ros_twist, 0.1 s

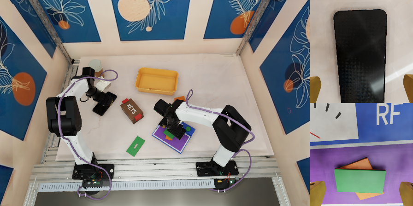R 190 -90 45, 1 2 -100, -65 -76 -2, 81. L 390 298 61, 21 -13 -97, -51 -86 0, 93. Camera -172 -12 961, 51 0 -86, -2 -100 -2

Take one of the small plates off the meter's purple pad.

right_twist: {linear: {x: -0.002, y: -0.003, z: 0.003}, angular: {x: 0.00, y: 0.00, z: 0.00}}
right_gripper: {position: 0.080}
left_twist: {linear: {x: 0.000, y: 0.000, z: 0.000}, angular: {x: 0.00, y: 0.00, z: 0.00}}
left_gripper: {position: 0.093}
